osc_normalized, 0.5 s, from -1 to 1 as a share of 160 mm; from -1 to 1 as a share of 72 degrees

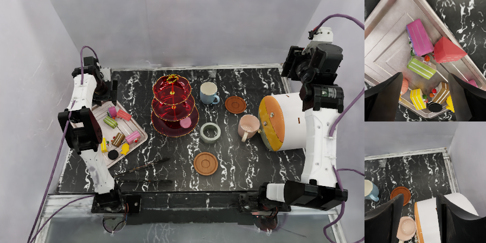R 379 -361 408, 94 -13 -32, -14 -99 0, 48. L 442 378 119, 32 0 -95, 1 -100 0, 65. Camera -161 9 965, 50 2 -86, -1 -100 -3

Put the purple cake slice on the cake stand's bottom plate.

[0.000, 0.000, 0.000, 0.000, 0.000, 0.000, -0.02, 0.199, 0.085, -0.231, -0.020, 0.113, 0.194, -0.38]
